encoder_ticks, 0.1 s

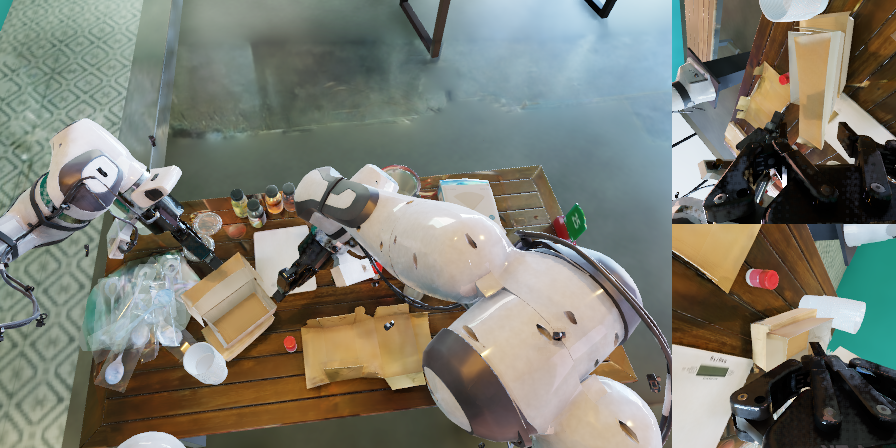R joints 42 21 -14 -120 65 116 -57, 400 120 148, -40 65 -64, -45 47 76, 0. L joints -99 -35 101 -119 1 103 46, 457 245 228, -37 -52 -77, 66 44 -61, 58. Camera 44 9 1053, 50 -2 -87, -7 -100 -2
2520,2291,1891,677,2782,3364,1401,0,919,1644,3196,691,2062,3221,2567,58

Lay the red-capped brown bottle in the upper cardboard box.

2519,2289,1891,678,2777,3359,1405,0,921,1647,3193,699,2062,3208,2564,58
